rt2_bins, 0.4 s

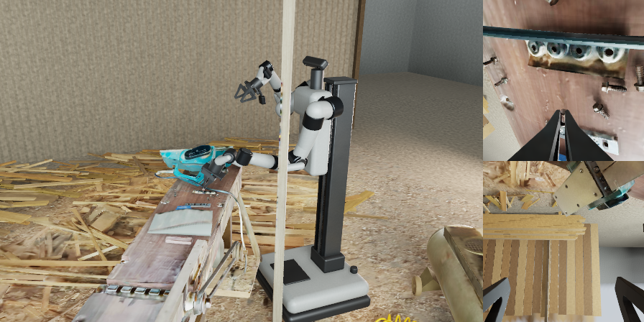R 282 -252 372, 80 0 -60, -1 100 -2, 89. L 554 65 57, 43 -21 -88, -72 50 -48, 4. Camera 982 1775 818, -31 -89 -34, -94 33 0

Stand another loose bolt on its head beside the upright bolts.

0 128 128 128 128 128 128 2 142 115 129 81 145 156 255
